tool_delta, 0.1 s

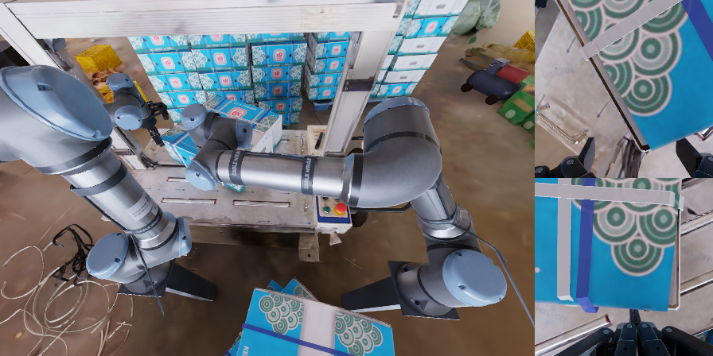R -198 611 472, 4 100 8, 90 0 -44, 0. L -547 605 701, -10 98 16, 52 19 -83, 88. Camera 757, -3 80 60, 100 4 0

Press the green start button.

R496500498500500500499 L499498485500500500500
